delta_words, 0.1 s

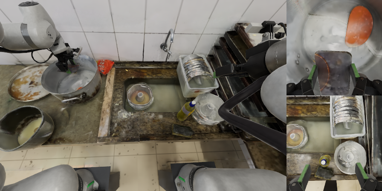R 326 323 292, -3 87 49, 100 0 6, 91. L -430 566 531, 0 100 0, -5 0 -100, 70. Camera 864, 4 86 52, 100 -5 0

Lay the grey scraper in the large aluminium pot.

L left 10 down 33 away 8 tipaway 0 close 10
